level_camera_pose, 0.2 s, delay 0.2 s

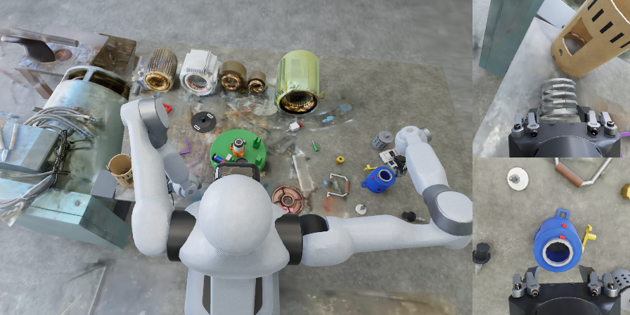R 691 1134 537, 25 96 9, -35 0 94, 64. L -350 1261 524, -57 75 34, -14 -50 85, 59. Camera 1291, 1 89 46, 100 -1 0
R673784384525596509465500594064 L413815381443575534486450585059

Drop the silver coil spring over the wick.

R673784384524597508466501594065 L413815381443575534485450585018
